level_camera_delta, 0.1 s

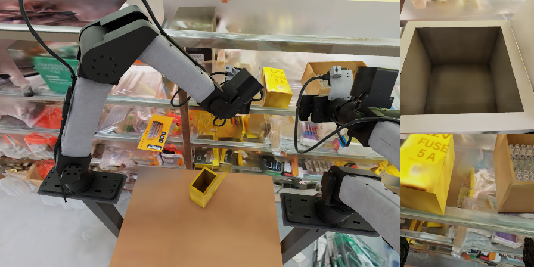R 323 420 473, -4 54 84, 100 0 5, 94. L 105 485 579, 19 51 84, 97 1 -23, 77. Camera 851, 0 76 65, 100 0 0

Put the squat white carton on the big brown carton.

R500500500500500500501 L497488492500499500493
